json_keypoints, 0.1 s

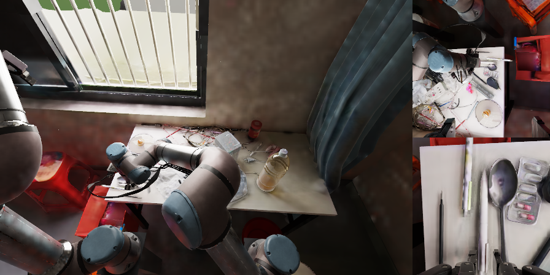R 305 328 35, 1 0 -100, 100 -9 1, 21. L 383 580 568, 5 -34 -94, 1 94 -34, 88. Camera -103 -30 938, 64 0 -77, 4 -100 3
{"right": {"points": [304.2, 328.4, 155.3, 284.4, 330.0, 35.1, 325.5, 326.4, 35.4]}, "left": {"points": [376.8, 621.2, 680.1, 383.4, 630.8, 549.2, 382.5, 529.7, 585.9]}}

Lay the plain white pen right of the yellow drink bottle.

{"right": {"points": [304.3, 327.0, 150.3, 284.2, 328.3, 30.2, 325.5, 324.7, 30.4]}, "left": {"points": [376.8, 621.2, 680.3, 383.4, 630.8, 549.3, 382.6, 529.6, 586.0]}}
